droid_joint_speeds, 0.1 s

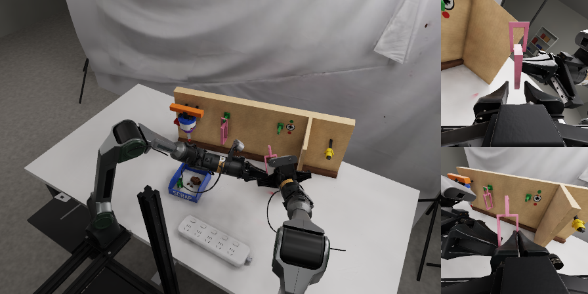R joints 1 91 -47 -52 -22 35, 402 -103 203, 73 55 -39, 63 -77 9, 3. L joints -30 113 -60 51 -44 -70, 373 -63 178, 42 -88 -23, -66 -47 58, 31. Camera -314 -331 1018, 60 38 -70, 53 -85 0

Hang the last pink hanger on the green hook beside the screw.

[0.00, 0.00, 0.00, 0.00, 0.00, 0.00, 1.00, 0.00, 0.00, 0.01, -0.01, 0.00, 0.01, 0.67]
